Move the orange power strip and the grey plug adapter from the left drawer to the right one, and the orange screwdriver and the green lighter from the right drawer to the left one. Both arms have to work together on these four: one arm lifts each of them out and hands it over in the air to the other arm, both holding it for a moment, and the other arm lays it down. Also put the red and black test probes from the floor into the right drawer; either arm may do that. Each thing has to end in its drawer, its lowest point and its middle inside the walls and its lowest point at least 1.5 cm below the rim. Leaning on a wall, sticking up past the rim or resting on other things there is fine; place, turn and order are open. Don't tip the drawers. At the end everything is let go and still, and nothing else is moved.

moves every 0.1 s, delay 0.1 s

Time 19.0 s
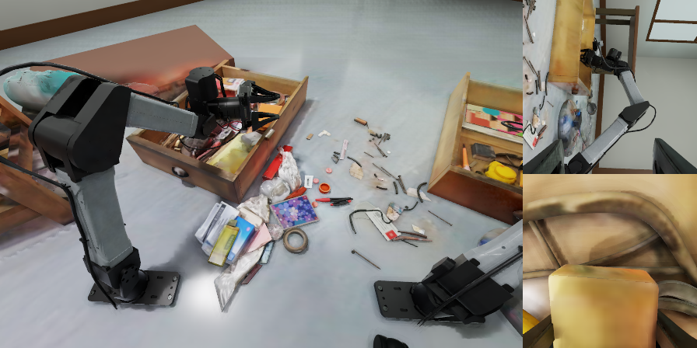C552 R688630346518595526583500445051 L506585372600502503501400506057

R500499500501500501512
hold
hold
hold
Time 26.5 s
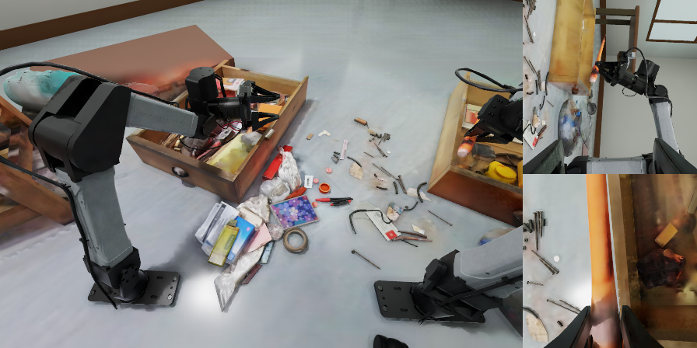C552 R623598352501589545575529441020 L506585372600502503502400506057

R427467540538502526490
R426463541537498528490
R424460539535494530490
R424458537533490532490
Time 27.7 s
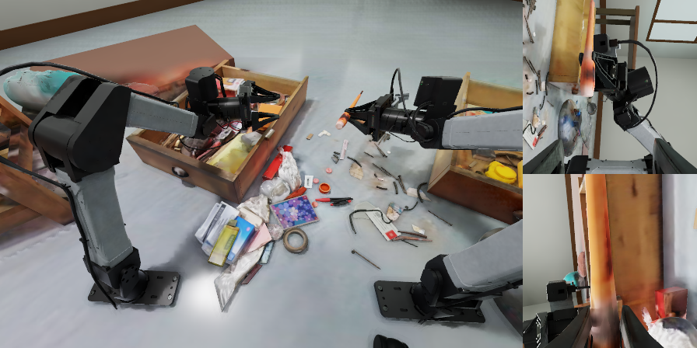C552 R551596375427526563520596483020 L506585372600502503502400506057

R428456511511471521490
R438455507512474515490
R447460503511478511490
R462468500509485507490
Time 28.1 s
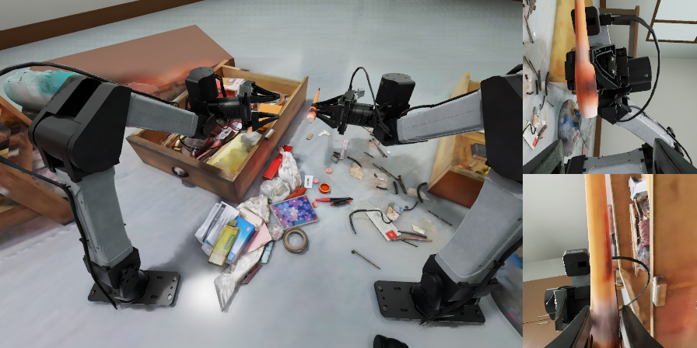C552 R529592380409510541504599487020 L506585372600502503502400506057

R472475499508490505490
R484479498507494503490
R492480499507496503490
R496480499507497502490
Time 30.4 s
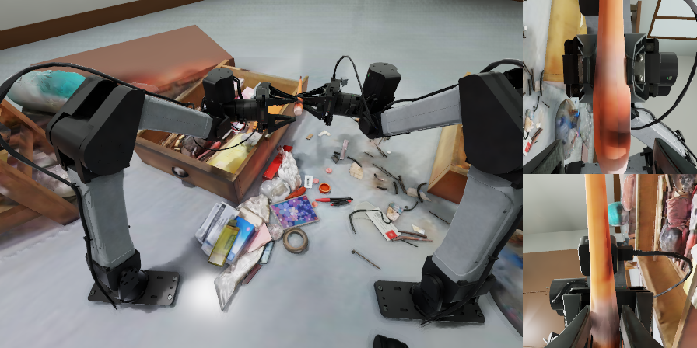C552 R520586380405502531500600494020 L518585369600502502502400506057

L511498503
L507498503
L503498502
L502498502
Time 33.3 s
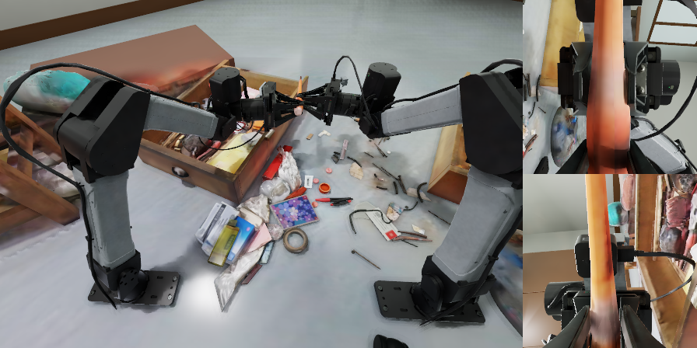C552 R520585380405502531500600494030 L521585369600502504502400508023

hold
R500502500 L499497499
R500503500 L499497499
R510503499 L490497501
R519503497 L481497502
R526502496508503499500 L465498503503493503490
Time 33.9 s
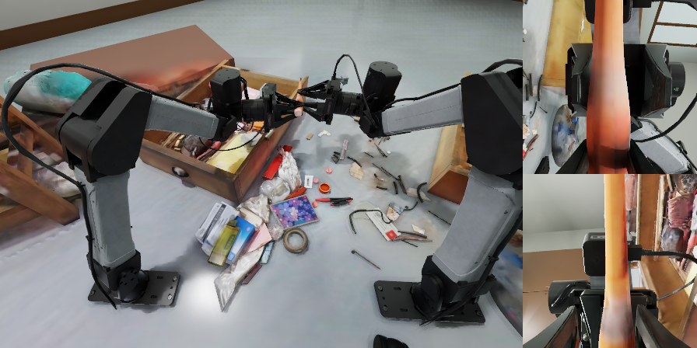C552 R520585380405502531500600495038 L521586369600502504502400508023

R532502494517506497500 L450497505505486507490
R528498493528509495500 L441496505508480514490
R519496492535509492500 L442489504514478519490
R506496493539508491540 L447492499516481526490
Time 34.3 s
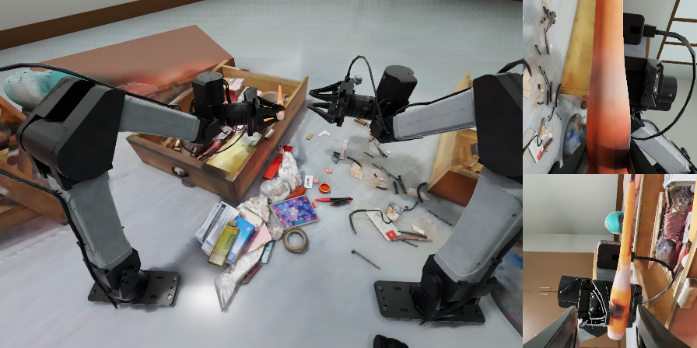C552 R528585378407500536503600508038 L507588371598511517510401508023

R498495495541508491540 L448503496514483532490
R493496496542508491540 L447516494510486537490
R489498497542509491521 L445524491507488540490
R488502499541510491512 L446523489506493542490
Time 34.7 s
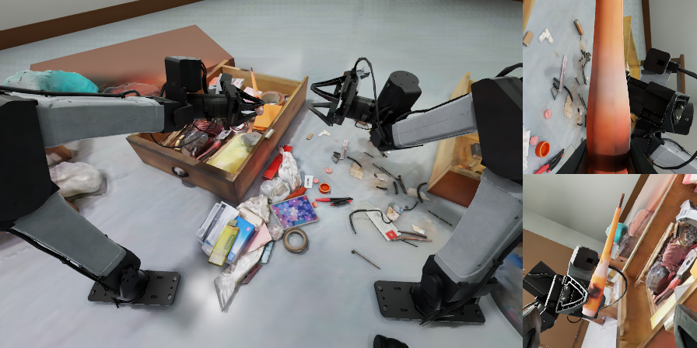C552 R527581376408492539512588546091 L493585370588532536535406497023

R488507502540511491500 L446516487506497542490
R480513506528509493500 L447512485505502542490
R472518510517507495500 L446512483503504542490
R473517511507505497500 L447515481500508542490
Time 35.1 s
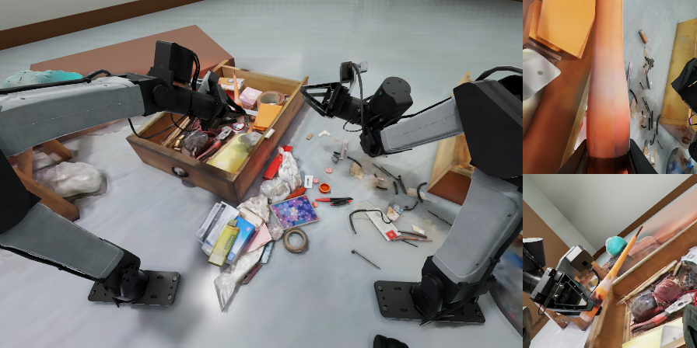C552 R520578375410483539520564574098 L480589368568560541568427495023

R478515514503504498500 L448518480498511542490
R491515514500505499500 L451522481496515541490
R498519513497505499500 L454530482493517540490
R501522511495504499500 L458537483490520539490
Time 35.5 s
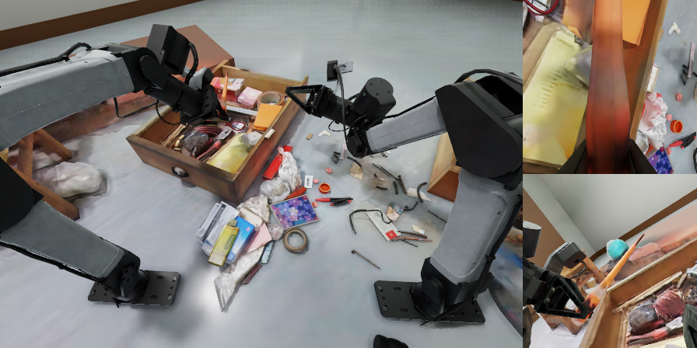C552 R513577375410480538521557580098 L468591366546581538589456486023

R501522510495503499500 L462537484489522537490
R501522509495503498500 L470539488489524534490
R501521508495503498500 L477541490489526532490
R501518507495502499500 L484548494491521524490
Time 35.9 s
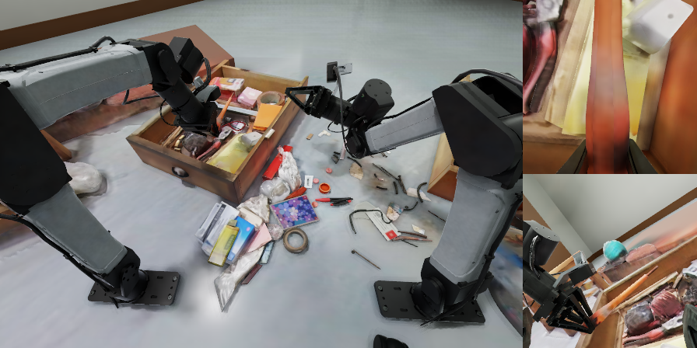C552 R513579377410481540523558579098 L459603364522595523594485470023

R501513504496501499500 L491553496493516517490
R501508502 L494548497496509510490
R501503501 L496543499498505505490
L498534502500503502490
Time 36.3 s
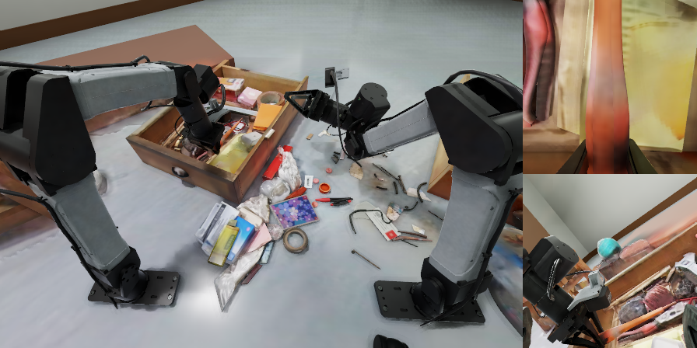C552 R513582378411483542524560576098 L457619364509599513590498457023

L499528503
L499524502
L498522500
L498515498
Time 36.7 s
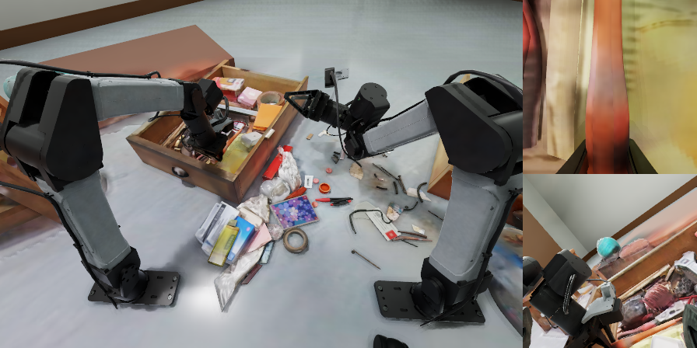C552 R513583378411483542524560576098 L458627365509599514590498456023

L497510497
L497506496
L496505494498501502490
L495506493497501502490
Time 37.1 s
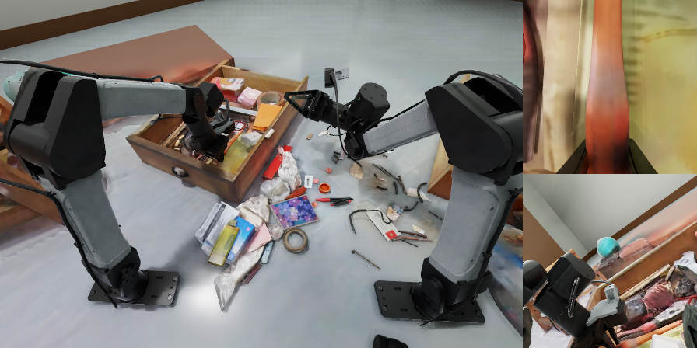C552 R513583378411483542524560576098 L458629366509598516590498456023

L495506492497501502490
L496505493497501502490
L497503495
L498502496
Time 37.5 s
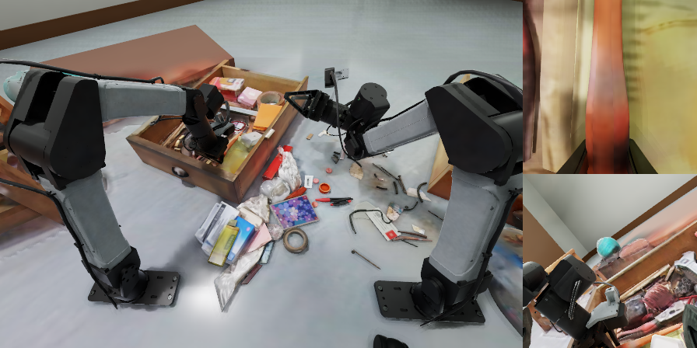C552 R513583378411483542524560576098 L458629365509598515589499455023

L498502496
L498502496
L498502496
L498501497
L498501498
L499501498
L499501498
L499501498
L499501498
L499501498
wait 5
L500501499499500500514
L500501499499500500513
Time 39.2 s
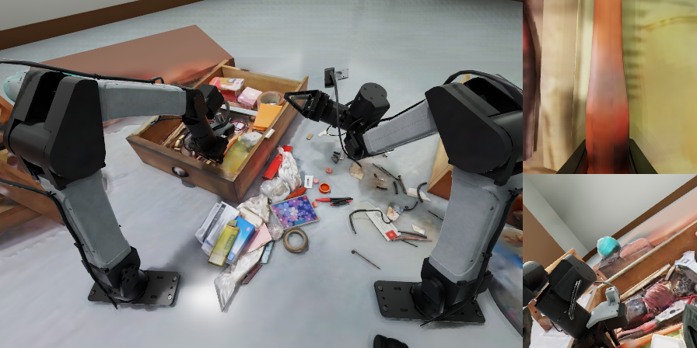C552 R513583378411483542524560576098 L457630365508599515589499455023

L500501499499500500512
hold
hold
hold
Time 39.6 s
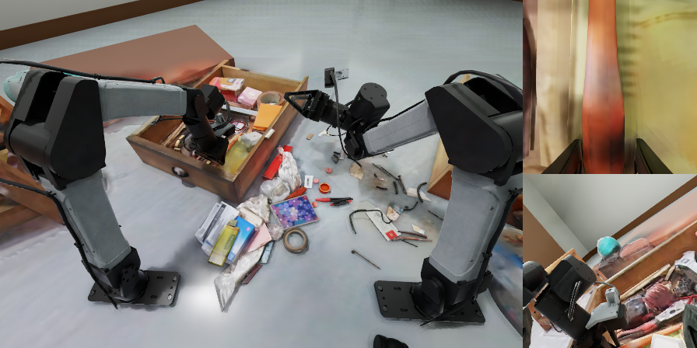C552 R513583378411483542524560576098 L458630364508599514589499454034

L500493500
L500484500
L499468499
L501451502504501498500
L508433510510509494500
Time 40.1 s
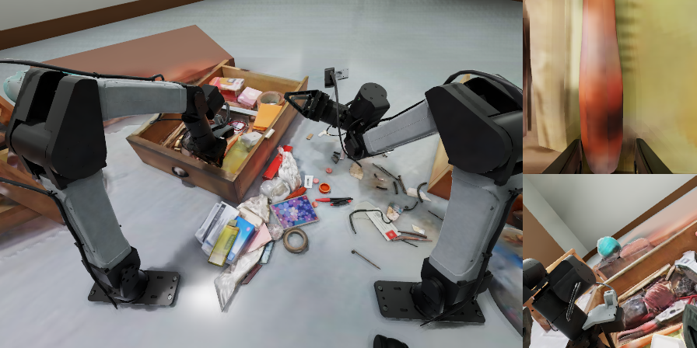C552 R513583378411483542524560576098 L456628361505600507589499454035

L512421513513518491500
L528427524516524488500
L544441534517528486500
L552464537516528486500
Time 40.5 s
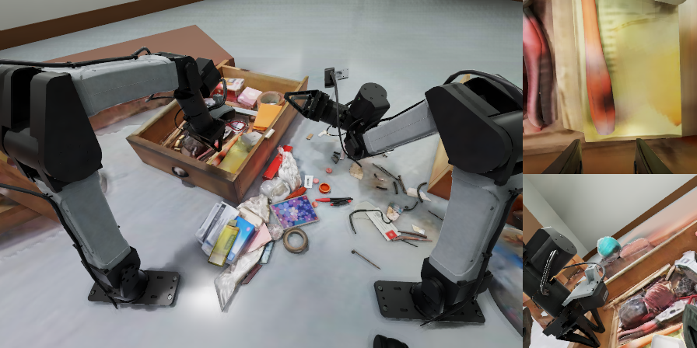C552 R513583378411483542524560576098 L459611366511599513582498442035

L555483538513527488500
L552493532511524489539
L548489532512520489539
L539482528512514489522
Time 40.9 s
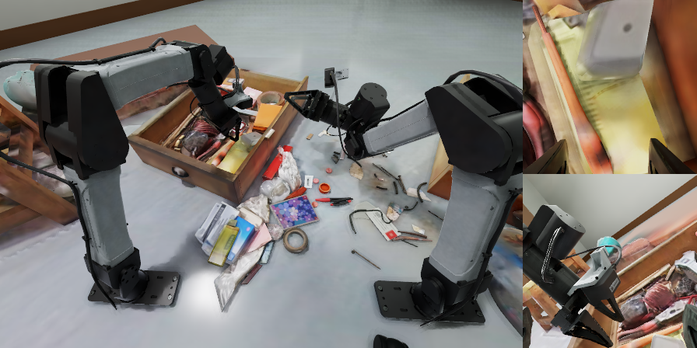C552 R513583378411483542524560576098 L472611374520597513566496425062

L533478526512509490500
L525478520510505491500
L519479515509504492500
L515480512508503493500
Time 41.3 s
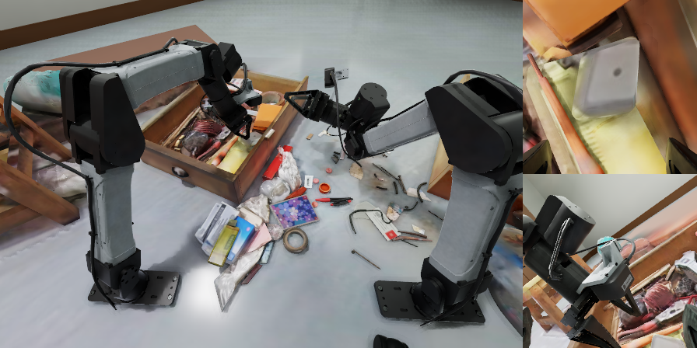C552 R513583378411483542524560576098 L477611379524596515560497420073

L514480511508503493500
L514481511508503493500
L514481511508502493500
L513483510507502493500
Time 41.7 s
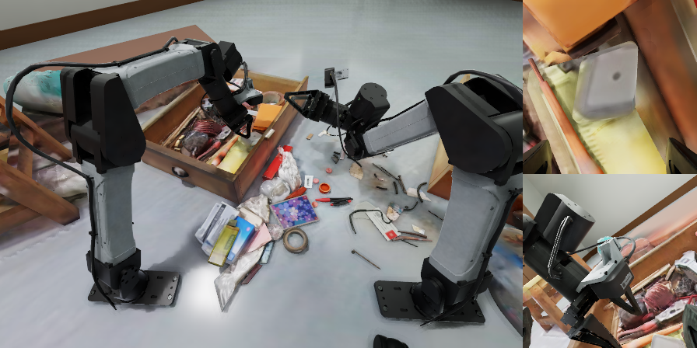C552 R513583378411483542524560576098 L478610379526595515560497420073

L510485509506501494500
L506488506505501496500
L502491503503500498500
L500493501
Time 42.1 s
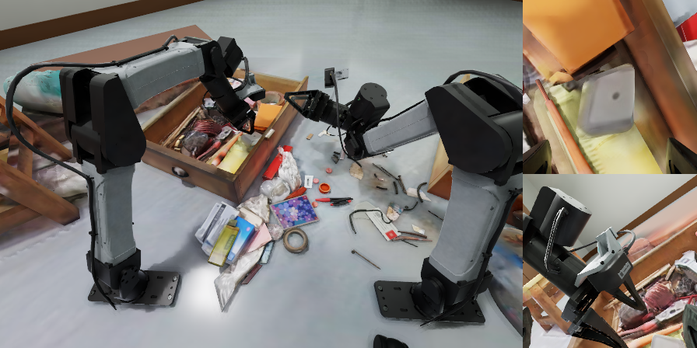C552 R513583378411483542524560576098 L481608382530593519558498419073

L499493500
L499494499
L499494499
L499495499
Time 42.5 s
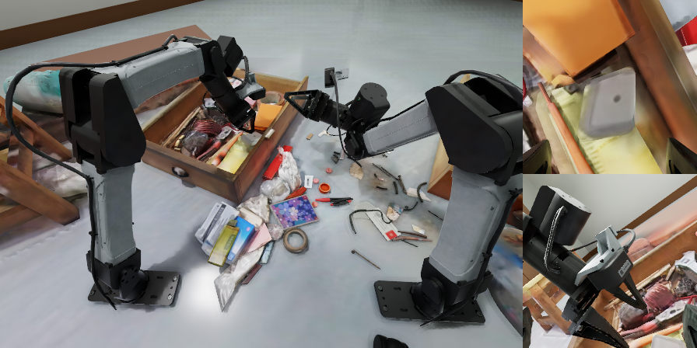C552 R513583378411483542524560576098 L481607382531593520558498419073

L499497499
hold
hold
hold
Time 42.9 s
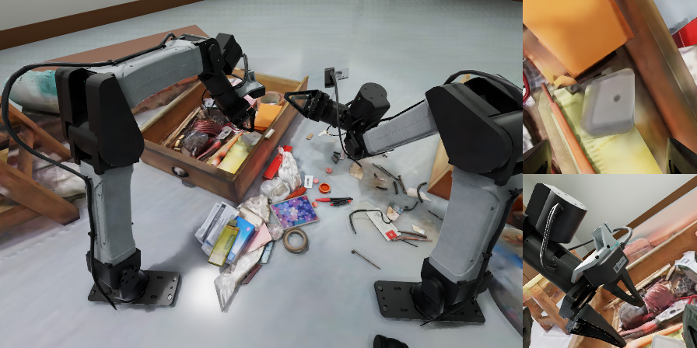C552 R513583378411483542524560576098 L481606382531593521558499419073

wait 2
L500509500
L500518501
L502531503
L503543504
L504542505
L505539507
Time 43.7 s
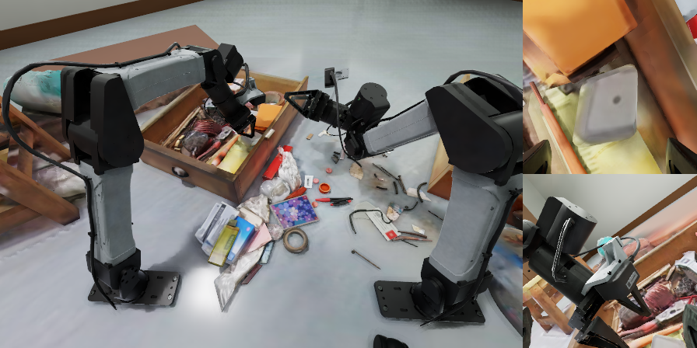C552 R513583378411483542524560576098 L481613381531593520558498419073

L505535507
L504535507
L502537504
L502539503
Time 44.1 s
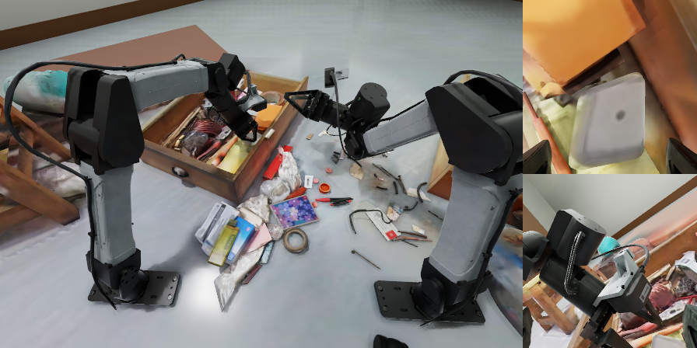C552 R513583378411483542524560576098 L483617383532592523558500418073

L501536502497499502500
L500532501497499502500
L499528499496499502500
L498527499496499502500
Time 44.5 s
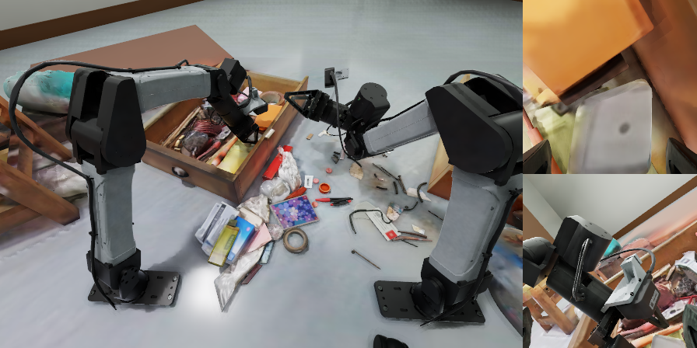C552 R513583378411483542524560576098 L483620384533591524558500418073

L498526498496499503500
L498526498496499503500
L497524497496499503500
L498516498497499502500
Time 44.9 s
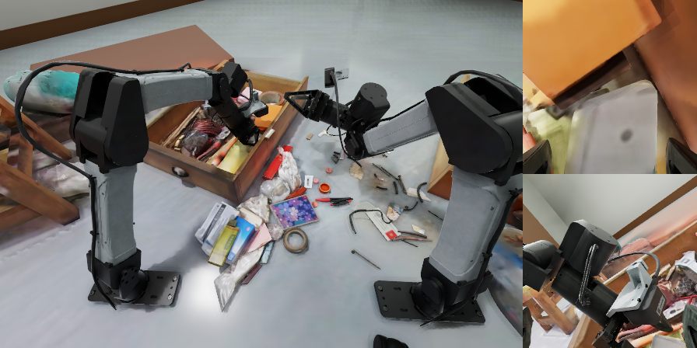C552 R513583378411483542524560576098 L483624384532592522558499418073

L499506500
L500499502
L500497501
L500497501
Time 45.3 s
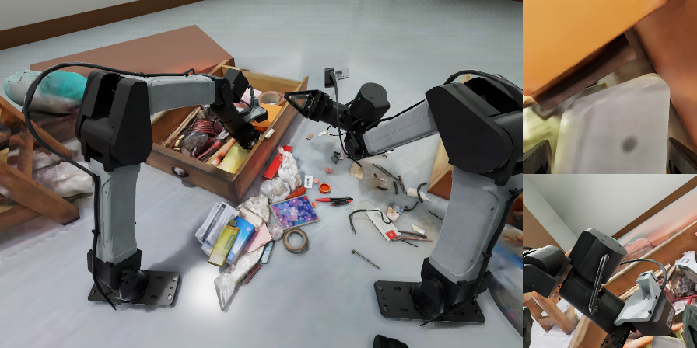C552 R513583378411483542524560576098 L483628383531593520558498419073

L500498500
L500498500
L500498500
L500498500
L500498500
L500498500
L500498500
L500498500
L500498500
L500498500
L500498500
L500498500
hold
L500498500500500500460
L500498500500500500460
L500498500500500500460
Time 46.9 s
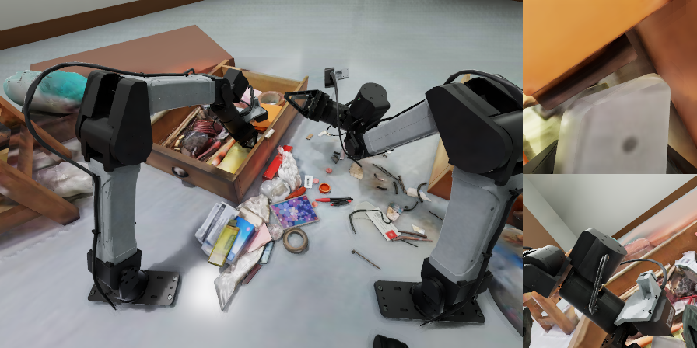C552 R513583378411483542524560576098 L483628383531593520558499419057

L500498500500500500460
L500498500500500500460
L499489499
L498480499
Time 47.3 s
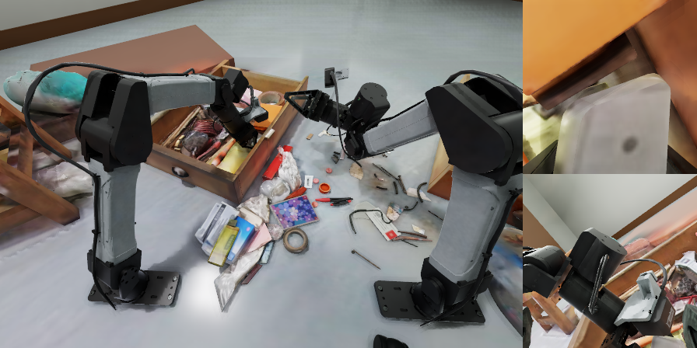C552 R513583378411483542524560576098 L483627383530593520558498419057

L496462497501499499490
L494446496501498498490
L494445496500490490490
L496448496499482482490
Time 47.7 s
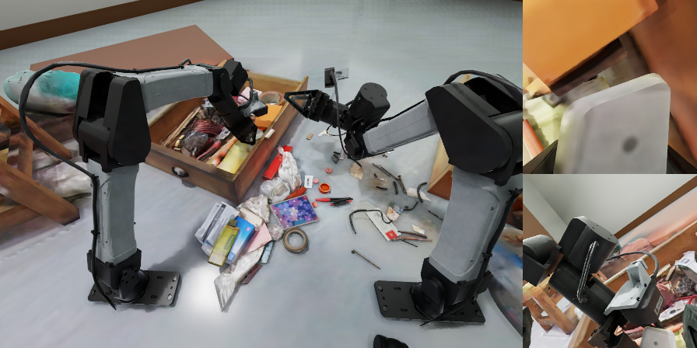C552 R513583378411483542524560576098 L482620382530593520559498419057

L499462495496476476490
L500474497494473473490
L505479501493473470490
L509477504493473468490
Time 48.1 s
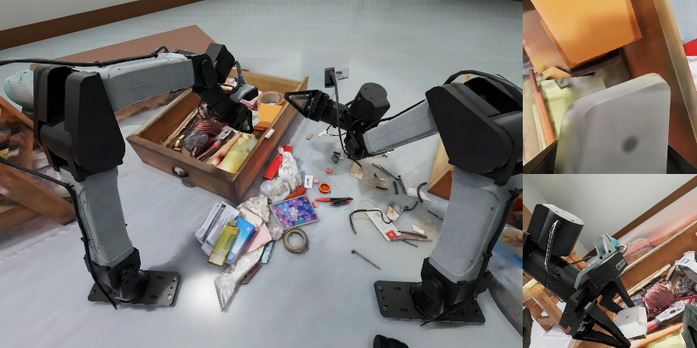C552 R513583378411483542524560576098 L481609379541588524574483435057

L512471506493474466490
L514466508494476465490
L515464508493478464490
L515464508491479463490
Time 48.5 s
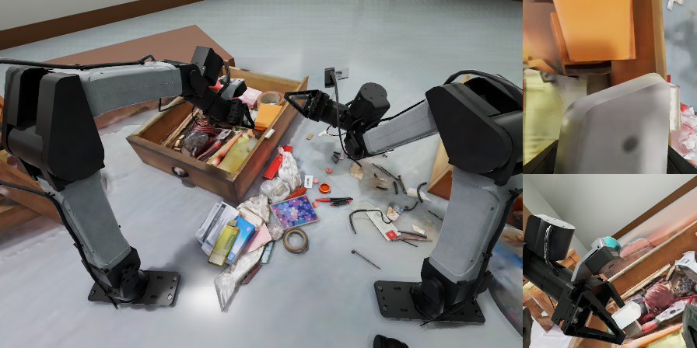C552 R513583378411483541524560576098 L482606378556578529581457459057

L516464507489482462490
L517464506488484462490
L518463505487487462490
L519461504486489462490
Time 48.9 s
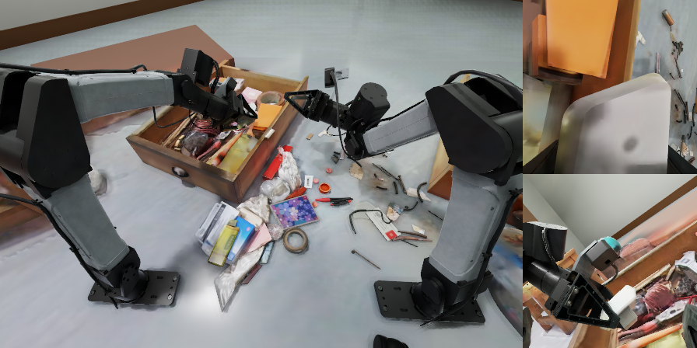C552 R513583378411483541524560576098 L486601379571563532570430485057

L520460504485492462490
L520460503483494462490
L520460502482498463490
L520463501480501465490
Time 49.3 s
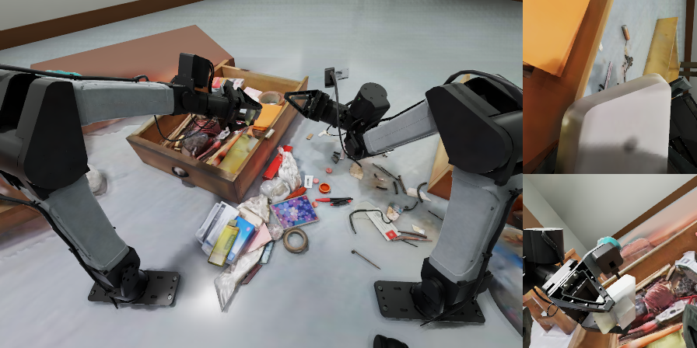C552 R513583378411483541524560576098 L491595379584545530544411508057

L520468500479505468490
L519477500478507471490
L518485499479509477490
L518485498483510481490
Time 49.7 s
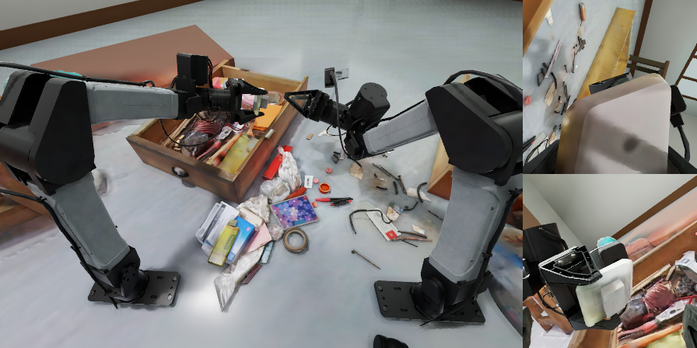C552 R513583378411483541524560576098 L497587379594525523518406530057

L518483497489510486490
L517480499495509489490
L513482498500507492490
L508488498502505494490
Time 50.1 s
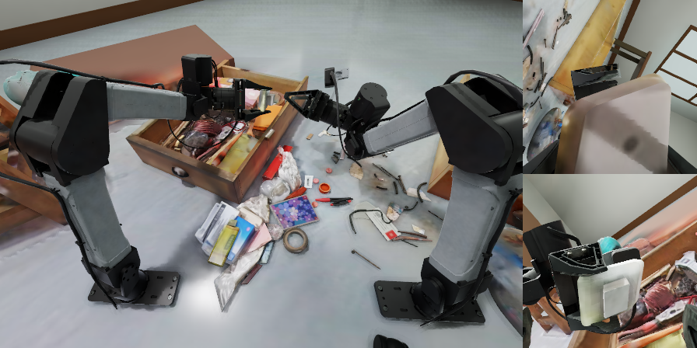C552 R513583378411483541524560576098 L501585380598516515508410544057

L504495499503504496490
L502497501503503497490
L502498501504502498490
L502498501504502498490
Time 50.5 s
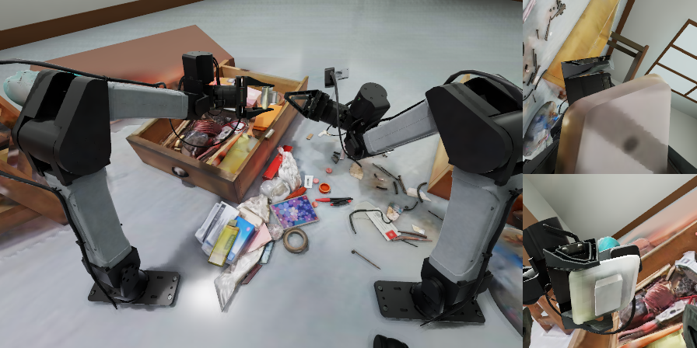C552 R513583378411483541524560576098 L503583379598514512507411545057

L502498501504502498490
L501497501503501498490
L501497501
L500497500
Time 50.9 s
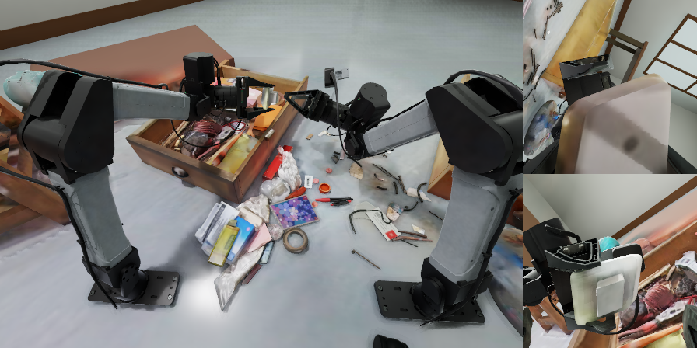C552 R513583378411483541524560576098 L503583379599512511506410542057

hold
hold
hold
hold
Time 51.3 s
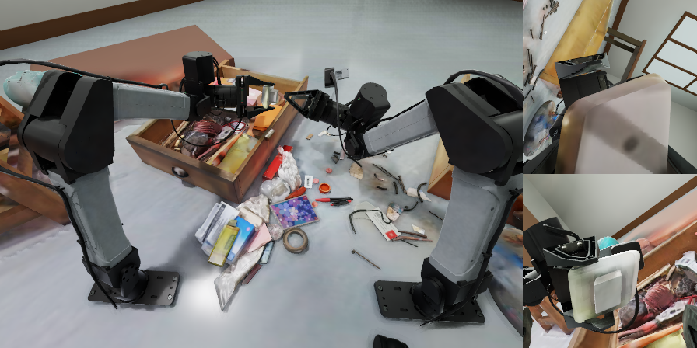C552 R513583378411483541524560576098 L503582379599511511506409541057

R492500501
R484500503499500501500
R473500507498501501500
R464501511496501501500
R466505515496502500500
R472514517495503499500
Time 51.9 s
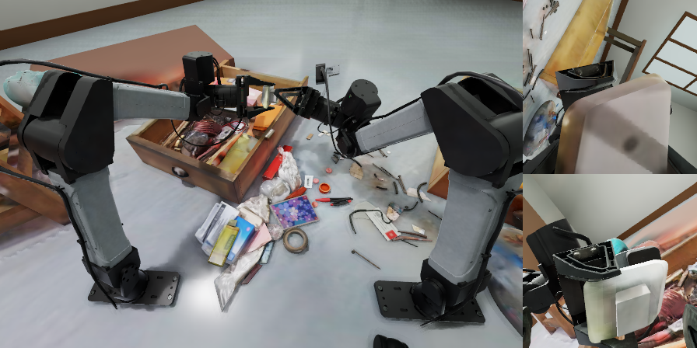C552 R506579377410481540522560577098 L503582380599511512505409541057

R475517514496502499500 L503501497
R475517511496501498500 L505501493499503500490
R478516507496500498500 L507501490499505500490
R481516504496498498500 L508500487499506500490
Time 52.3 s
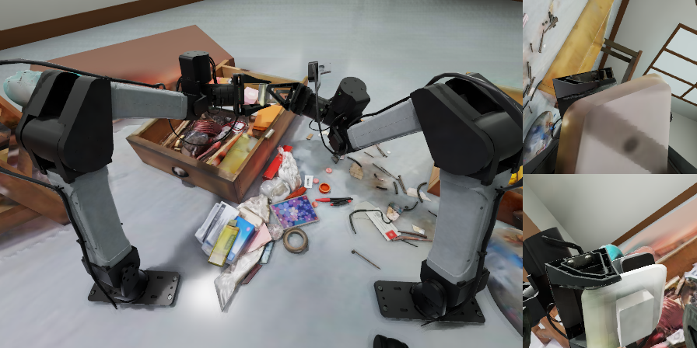C552 R502579381412481544524561576098 L500583383598512518504409541057

R483516502497498498500 L509500486499507500490
R485515501497498498500 L507501489499505500490
R492514504497499498500 L497500501
R495514506 L491500509501497500490
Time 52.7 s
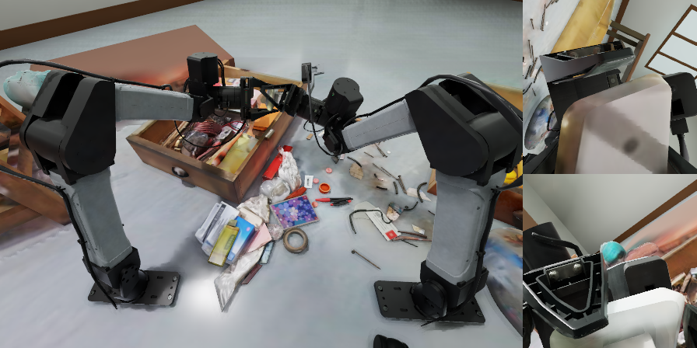C552 R499580380411482542523562575098 L506583376599511507507409542057

R496513505 L491500510501496500490
R497509503 L493500508501497500490
R498503501 L497500505
R499498500 L500500502
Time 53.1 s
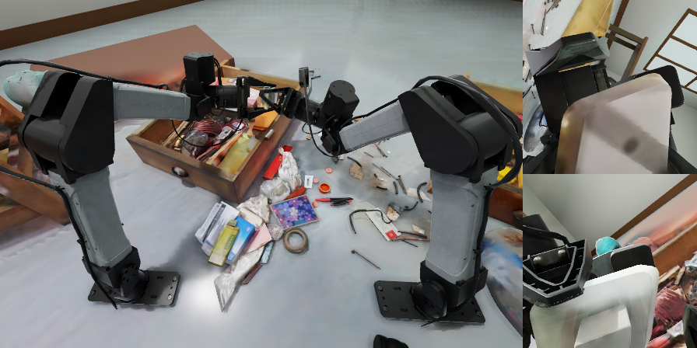C552 R498584382411485543524564573098 L504583378599511509507409542057

R499497500 L501500502
R500499500 L501500502
L501500502
hold
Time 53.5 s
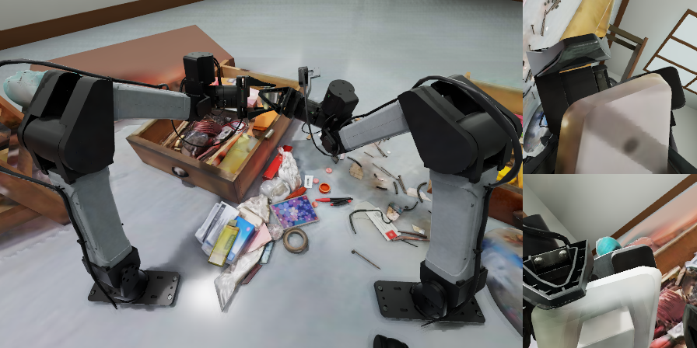C552 R497583382411484543524563574098 L504583378599511510506409542057

R500499499501500500460
R500499499501500500460
R500499500501500500460
R501500500500500500460
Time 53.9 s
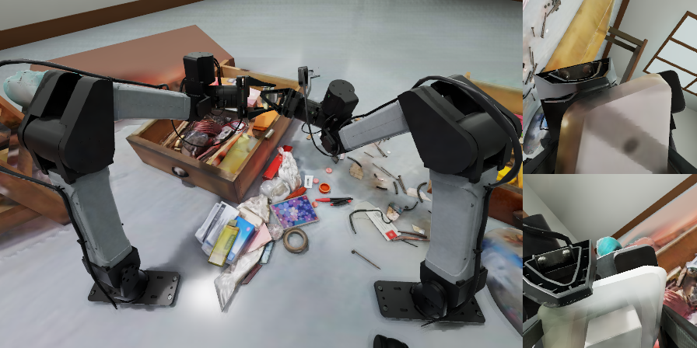C552 R497583382411484542524563574066 L503583379599512510506409542057

R501500500500501500460
R501500500500500500460
hold
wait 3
L500499500500500500520
